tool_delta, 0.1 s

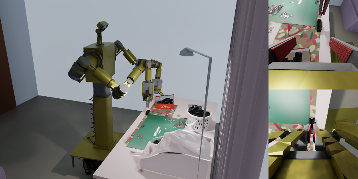R 109 794 1795, 0 100 0, -95 0 30, 6. L 170 801 1905, -18 73 -66, -97 0 25, 83. Base. Camera 872, 0 34 94, 100 0 0

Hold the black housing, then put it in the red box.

R500500500500500500498 L519528556496508505500 B500500499
